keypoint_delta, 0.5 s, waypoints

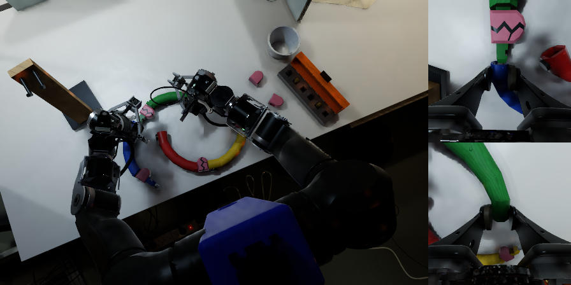R -57 895 275, -15 98 10, 55 0 84, 30. L -247 898 192, 11 98 17, 84 1 -55, 30. Camera 919, 0 99 16, 100 0 0

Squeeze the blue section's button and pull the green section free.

R499501499516499523483499473 L507500499484495533533496499
